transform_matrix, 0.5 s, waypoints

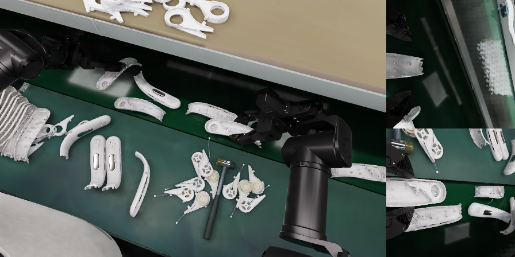R 474 -233 75, 1 65 -76, 100 0 1, 50. L 622 258 73, 66 -38 -64, -50 -87 -1, 85. Camera 146 -204 759, 38 13 -91, 33 -95 0
right matrix: -0.011 1.000 0.010 0.474 0.759 0.002 0.651 -0.233 0.651 0.014 -0.759 0.075; gripper: 0.050
left matrix: 0.556 -0.499 0.665 0.622 -0.325 -0.866 -0.379 0.258 0.765 -0.005 -0.644 0.073; gripper: 0.085

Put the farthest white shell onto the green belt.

right matrix: -0.003 1.000 0.001 0.473 0.764 0.002 0.646 -0.236 0.646 0.002 -0.764 0.072; gripper: 0.036
left matrix: 0.555 -0.500 0.665 0.622 -0.325 -0.866 -0.380 0.258 0.766 -0.005 -0.643 0.073
